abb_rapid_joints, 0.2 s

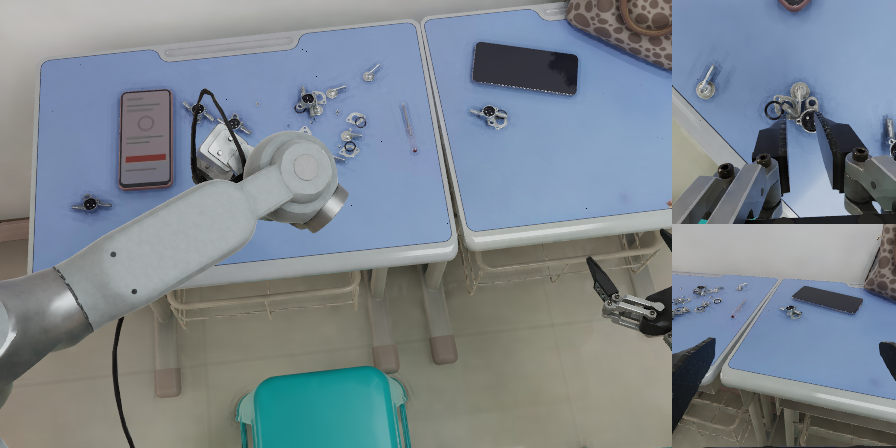R joints -101 63 72 133 41 -31 -25, 417 -335 164, 93 24 -29, 24 -97 -4, 100. L joints -30 -65 71 -87 -157 -21 -87, 577 144 55, 29 30 -91, 73 -68 0, 18. Camera 103 58 1095, 39 -6 -92, -14 -99 0
T_ROB_R: MoveAbsJ [-100.9,63.3,72.2,132.5,41.3,-31.3,-24.8], vmax, fine, tool0;
T_ROB_R: g_MoveTo 100.4;
T_ROB_L: MoveAbsJ [-30.1,-65.1,71.2,-86.9,-156.7,-20.8,-87.4], vmax, fine, tool0;
T_ROB_L: g_MoveTo 17.9;

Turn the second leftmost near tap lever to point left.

T_ROB_L: MoveAbsJ [-30.0,-64.4,71.6,-87.0,-156.6,-18.9,-85.9], vmax, fine, tool0;
T_ROB_L: g_MoveTo 9.8;
